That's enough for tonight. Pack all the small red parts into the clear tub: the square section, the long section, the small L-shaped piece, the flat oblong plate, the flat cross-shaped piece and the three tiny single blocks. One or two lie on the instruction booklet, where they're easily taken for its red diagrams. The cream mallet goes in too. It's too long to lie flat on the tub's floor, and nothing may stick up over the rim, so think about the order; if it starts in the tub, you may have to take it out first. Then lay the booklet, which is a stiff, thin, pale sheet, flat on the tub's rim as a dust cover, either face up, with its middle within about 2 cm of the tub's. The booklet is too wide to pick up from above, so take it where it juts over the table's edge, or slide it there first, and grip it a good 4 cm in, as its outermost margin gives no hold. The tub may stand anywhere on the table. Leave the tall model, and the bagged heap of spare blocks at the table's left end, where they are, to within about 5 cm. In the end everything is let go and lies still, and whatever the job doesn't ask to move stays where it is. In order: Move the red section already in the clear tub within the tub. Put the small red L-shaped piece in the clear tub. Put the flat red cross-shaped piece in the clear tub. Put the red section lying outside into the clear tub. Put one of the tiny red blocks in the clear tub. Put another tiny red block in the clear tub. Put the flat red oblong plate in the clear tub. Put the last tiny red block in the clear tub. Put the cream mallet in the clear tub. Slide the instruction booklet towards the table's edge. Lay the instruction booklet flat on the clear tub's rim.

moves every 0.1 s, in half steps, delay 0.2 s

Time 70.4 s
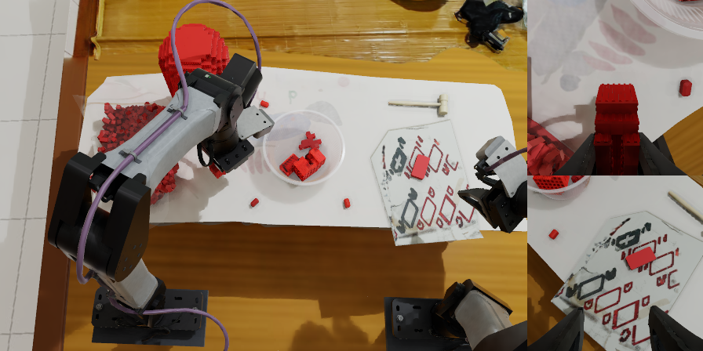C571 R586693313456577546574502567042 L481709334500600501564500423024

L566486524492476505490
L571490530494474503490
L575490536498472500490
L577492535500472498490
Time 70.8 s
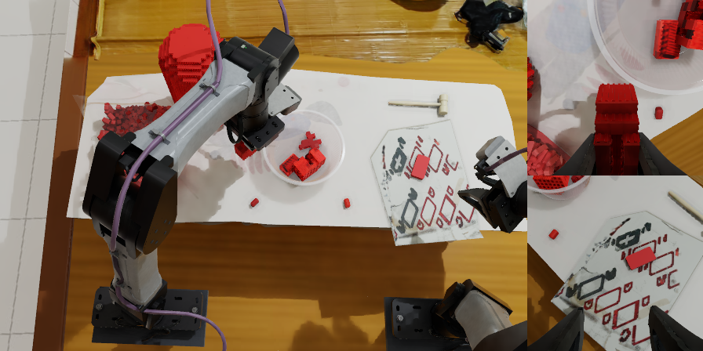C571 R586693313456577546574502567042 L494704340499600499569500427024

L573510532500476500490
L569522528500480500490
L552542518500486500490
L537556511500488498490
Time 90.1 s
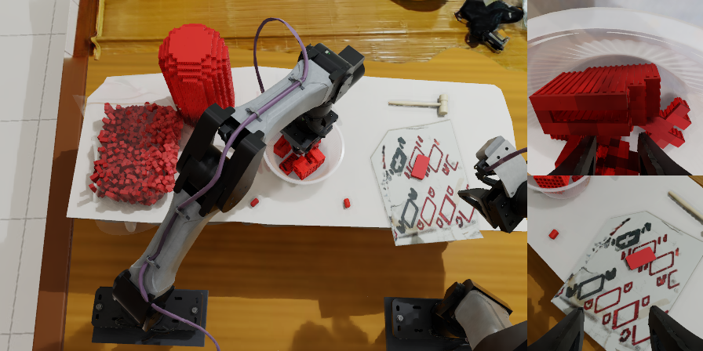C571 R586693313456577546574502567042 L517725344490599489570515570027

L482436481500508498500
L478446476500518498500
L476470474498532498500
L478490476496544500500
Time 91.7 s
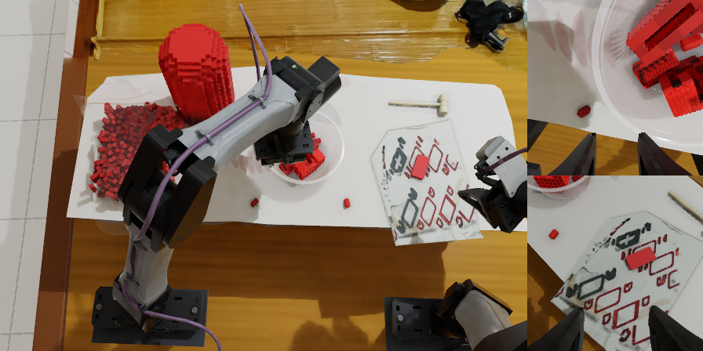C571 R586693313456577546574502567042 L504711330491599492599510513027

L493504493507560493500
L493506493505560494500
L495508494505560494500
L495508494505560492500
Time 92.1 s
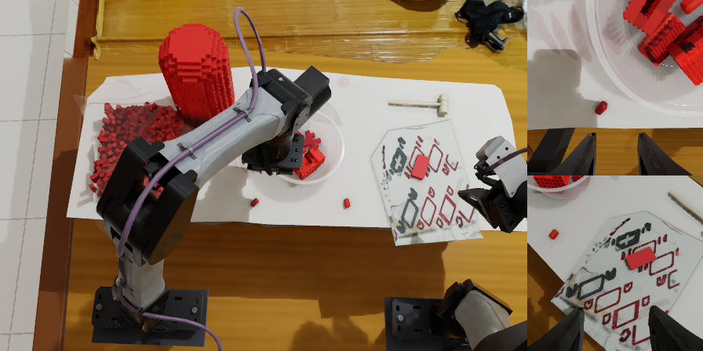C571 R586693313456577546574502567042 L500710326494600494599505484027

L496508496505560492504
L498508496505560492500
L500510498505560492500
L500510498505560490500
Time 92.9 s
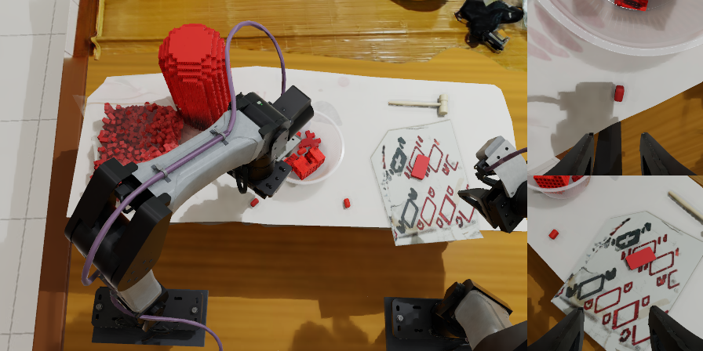C571 R586693313456577546574502567042 L493712319496600497578501438030

L509550507505512494500
L517550517505508492500
L522548522507506491500
L519554516505506494500
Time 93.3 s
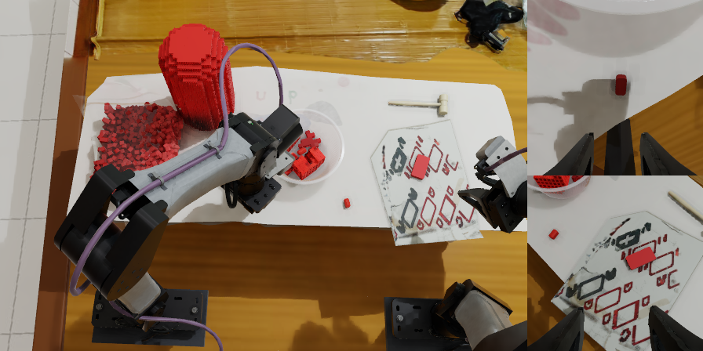C571 R586693313456577546574502567042 L490719315496600496573501431030

L517554513502506496500
L515544515502506498500
L515540515
L515538513
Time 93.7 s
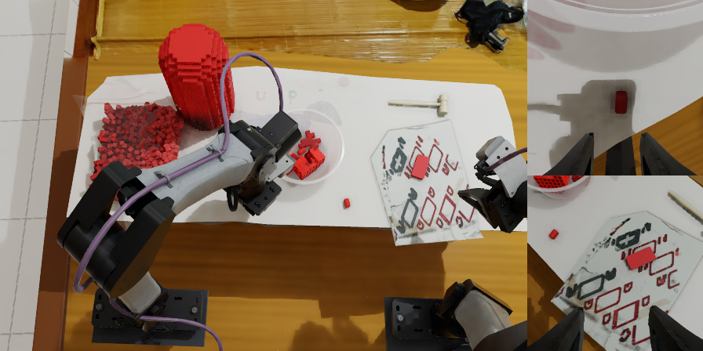C571 R586693313456577546574502567042 L490724316498600498572501431030

L511540509
L509540509
L509538507
L511538509
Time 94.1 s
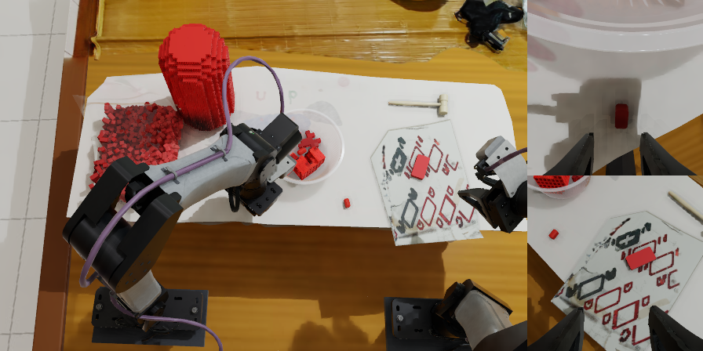C571 R586693313456577546574502567042 L491727317498600499572501431030

L509532509
L509526509
L509522507
L508520505
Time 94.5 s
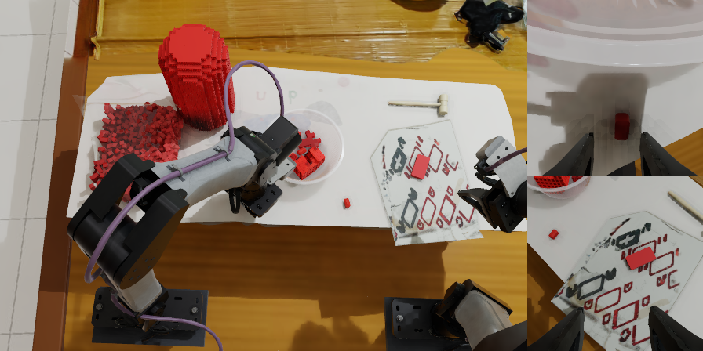C571 R586693313456577546574502567042 L491729317498600499572501431030

L506520505
L506520505
L506520505
L506520505
L506520505
L506518503
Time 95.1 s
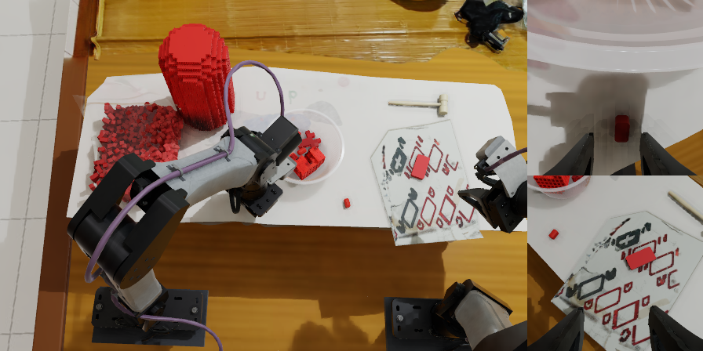C571 R586693313456577546574502567042 L491730317499600500572501431030

L504510504
L504504504
hold
hold
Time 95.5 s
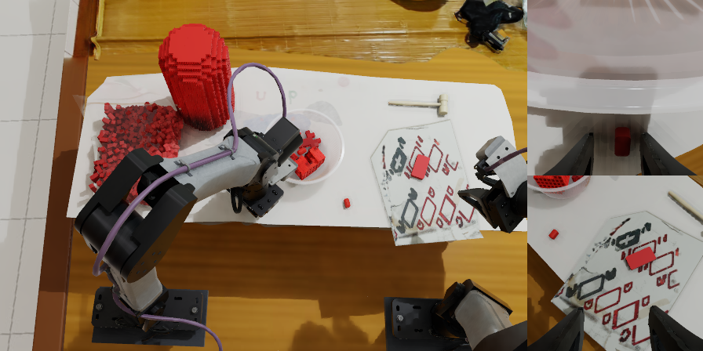C571 R586693313456577546574502567042 L492732317498600499571501430030

hold
hold
L500500500500500500470
L500500500500500500470
L500500500500500500488
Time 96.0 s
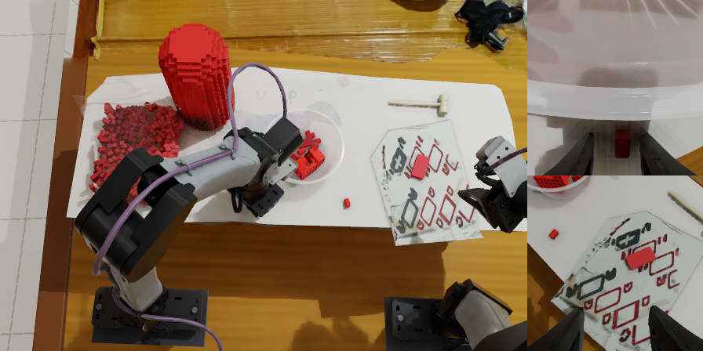C571 R586693313456577546574502567042 L492732318499600499571501429030

L502500500500500500495
L500500500500500500495
L500500500500500500495
L502464500
L502428500
L509392507
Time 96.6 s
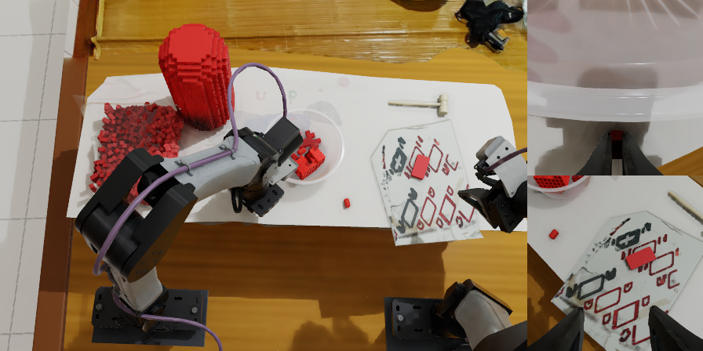C571 R586693313456577546574502567042 L492732318498600499571501429006

L519366514
L532374523502502498495
L536394523498504500495
L545434528494506505495
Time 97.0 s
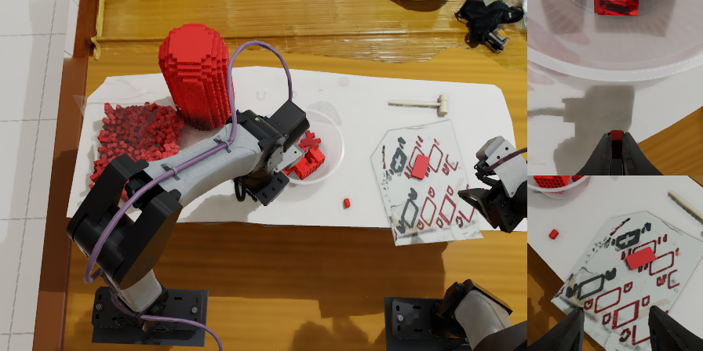C571 R586693313456577546574502567042 L494721320499600500571501429006

L551470530491510507495
L553492532491510509495
L557498533493510507495
L562496539496510502495
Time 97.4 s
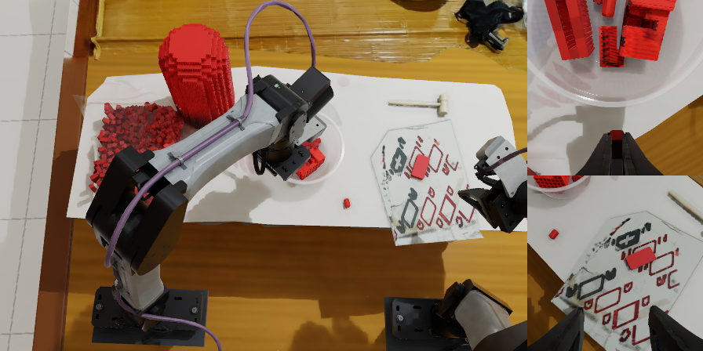C571 R586693313456577546574502567042 L505709329501600501568501427007

L564500543498510500495
L542500526496508502495
L544504524496508502495
L549508528496510502495
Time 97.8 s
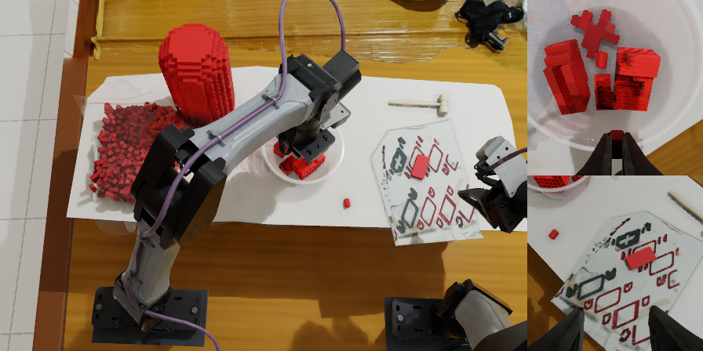C571 R586693313456577546574502567042 L515710337500600501565501424007

L557510535498512500495
L553524530498508500495
L542532520496506502495
L525522508
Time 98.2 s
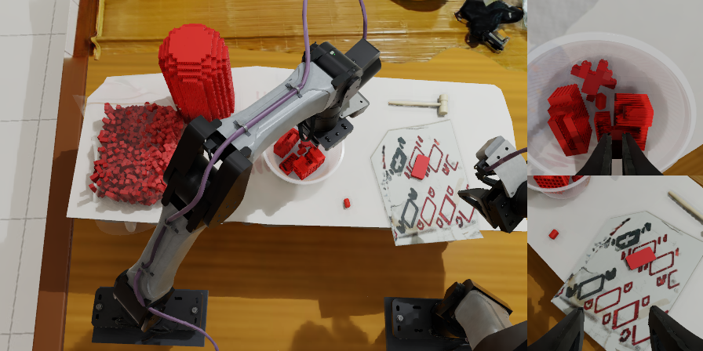C571 R586693313456577546574502567042 L523712343500600501562501422007

L514526501
L503528494
L501532494
L504526496
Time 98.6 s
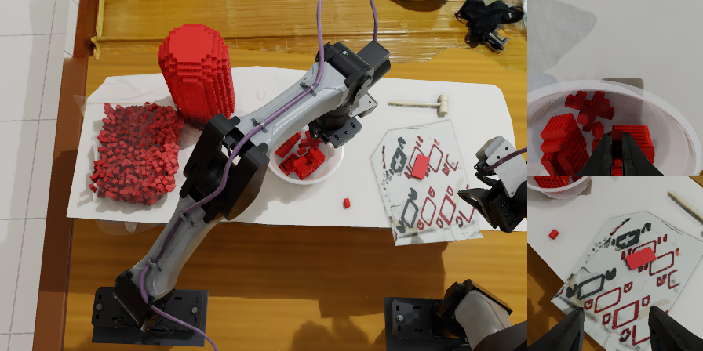C571 R586693313456577546574502567042 L528718346499600500560501420007

L506522499
L510518501
L506524499
L506516497
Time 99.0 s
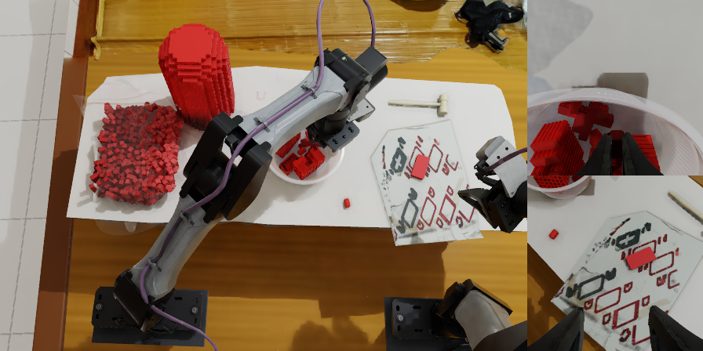C571 R586693313456577546574502567042 L527723346498600499560500420007

L506516499
L504518500
L502522500
L500522500
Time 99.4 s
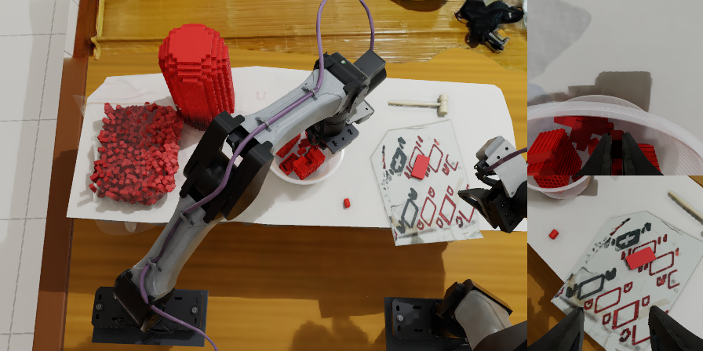C571 R586693313456577546574502567042 L528725346499600500560500420007

L500518500
L500514500
L500510500
L500508500
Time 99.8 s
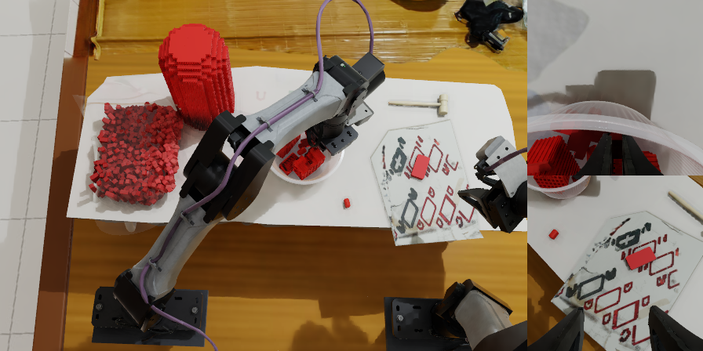C571 R586693313456577546574502567042 L528726346499600500560501420007

L500508500
L500508500
L500508500
L500506500
L500506500
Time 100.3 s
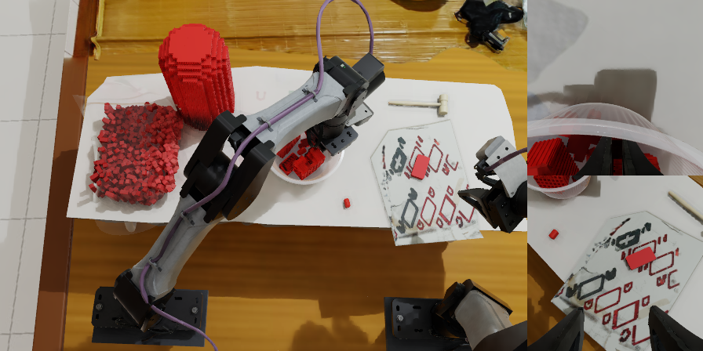C571 R586693313456577546574502567042 L528727346499600500560501420007

L500506500
L500506500
L500506500
L500506500
L500506500
L500506500
L500506500
L500504500
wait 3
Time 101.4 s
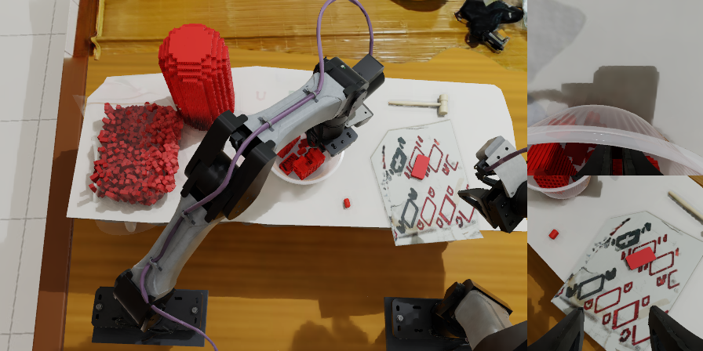C571 R586693313456577546574502567042 L528728346499600499560500420007

hold
R495522514493492489504 L502498500500500500514
R490544529486486479500 L500498500500500500514
R490566541479480470508 L500498500500500500510
R498576546477482464506
R506580550476486460508 L500492500
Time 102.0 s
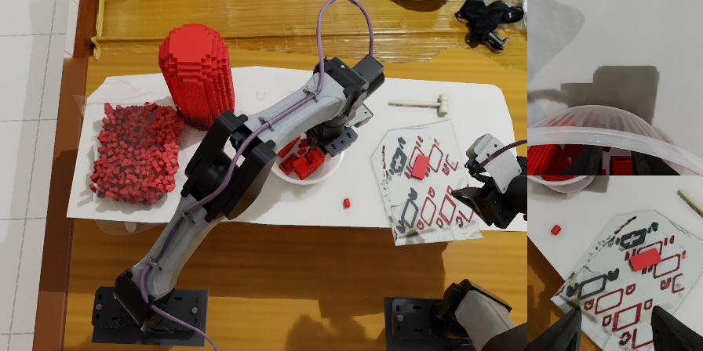C571 R583696315456581540569502572046 L528728346499600499560500420019

R508578551478486456505 L500486500
R511572555482486455508 L500472500
R513564561486484453506 L500462500
R516556563488484455508 L494438499
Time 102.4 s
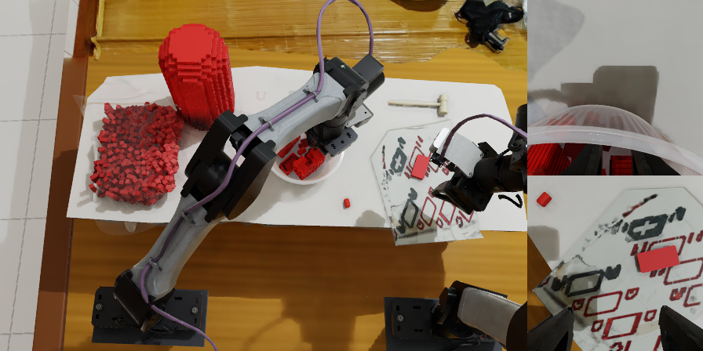C571 R580709320465592520558504581056 L528728346499600499560500420019

R513552561488482455505 L485420493
R512546551486484457508 L465414485502500498500
R512542543486484459505 L446410477505498494500
R513530531489488465500 L442414477507498491500
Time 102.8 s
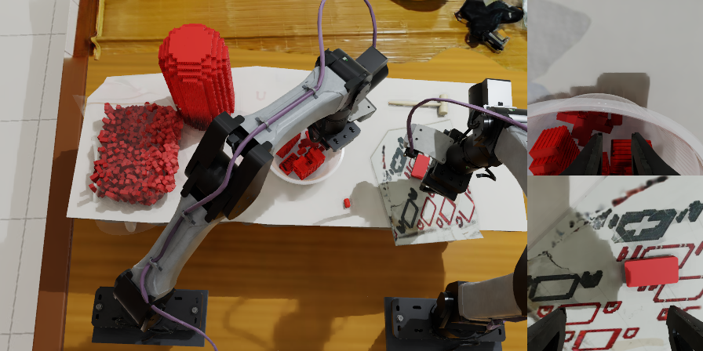C571 R579718327480598508549503587065 L528723346499600499559500420019

R512526525494492474500 L439416487515496483500
R512524521496496480500 L437432491520498478500
R508526521499498486500 L431446486520498476500
R506530524499498488500 L433448490524498474500
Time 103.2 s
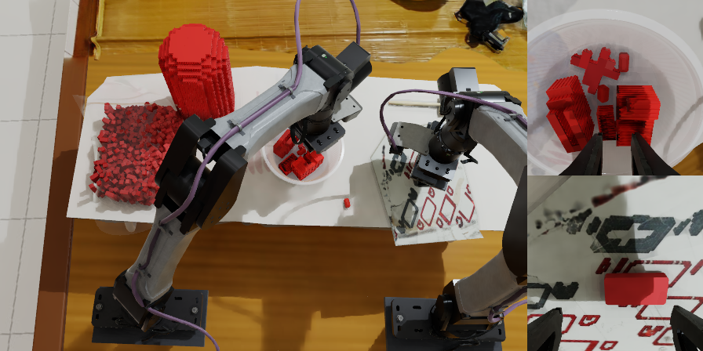C571 R579725332495600500542502591070 L518713341500600499560499420019

R504532524501498492500 L437448495526498472500
R504532524503500494500 L439452495526500474500
R504522520503500494500 L437456495526500474500
R503512514503500494500 L435458494526500474500
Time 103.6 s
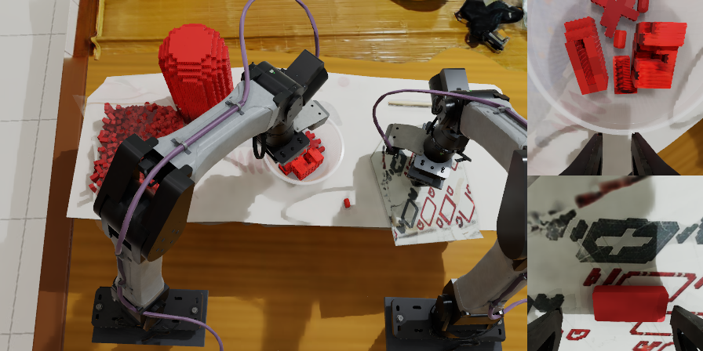C571 R579730334498600498541503591070 L503709335508600505562499421019

R505506508 L435460490524500476500
R505506506 L435460490524502476500
R504506504 L435460488524502476500
R504506502 L435464486522502476500
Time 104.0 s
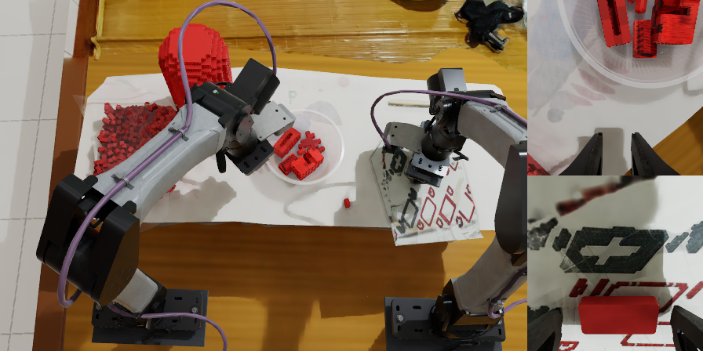C571 R579731336499600499541501591070 L492706332516598512564499423019

R504506502 L432464484522504478500
R504506502 L434466482522504478500
R504506502 L434468480522506478500
R504506500 L434468478522506478500
